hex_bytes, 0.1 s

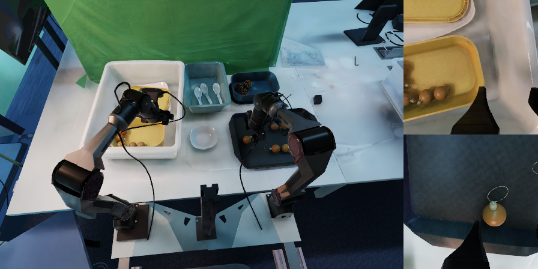R 218 812 481, -1 100 -2, 27 -2 -96, 65. L -166 692 473, 12 94 32, 98 -7 -16, 51. Camera 893, 0 86 51, 100 1 0

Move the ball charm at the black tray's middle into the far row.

80B8098037F87FD8005768048128017FB80180A7A3
